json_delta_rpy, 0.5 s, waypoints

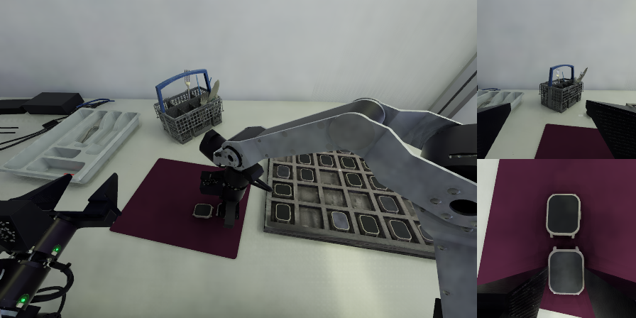R 277 45 22, 0 21 -98, 100 -4 -1, 39. L 241 296 202, 100 1 -4, 1 -100 2, 88. Camera 32 8 481, 69 1 -73, 1 -100 -1

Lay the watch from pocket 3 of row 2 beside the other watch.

{"right": {"position": {"x": -0.2, "y": -1.0, "z": -3.0}, "rotation": {"roll": -0.4, "pitch": -0.2, "yaw": -0.2}, "grip": 0.60}}
